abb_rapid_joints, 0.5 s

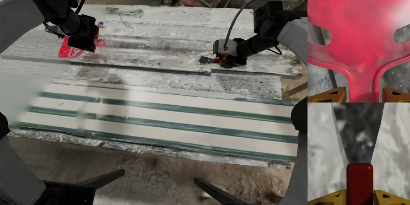R joints 0 146 130 -58 -24 -90, 551 -235 34, 24 41 -88, 97 1 26, 20. L joints -7 124 115 -56 -7 -84, 522 270 142, 44 8 -89, 89 -20 42, 26. Camera 150 -3 513, 37 7 -93, 9 -100 -5
T_ROB_R: MoveAbsJ [0.5,146.4,130.0,-58.4,-23.5,-89.8], vmax, fine, tool0;
T_ROB_R: g_MoveTo 19.6;
T_ROB_L: MoveAbsJ [-6.8,124.2,115.1,-55.8,-7.2,-84.4], vmax, fine, tool0;
T_ROB_L: g_MoveTo 26.4;

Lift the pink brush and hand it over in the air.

T_ROB_R: MoveAbsJ [0.5,146.5,132.8,-60.9,-23.6,-89.7], vmax, fine, tool0;
T_ROB_R: g_MoveTo 51.7;
T_ROB_L: MoveAbsJ [-7.8,118.4,106.1,-48.7,-0.7,-82.4], vmax, fine, tool0;
T_ROB_L: g_MoveTo 0.0;
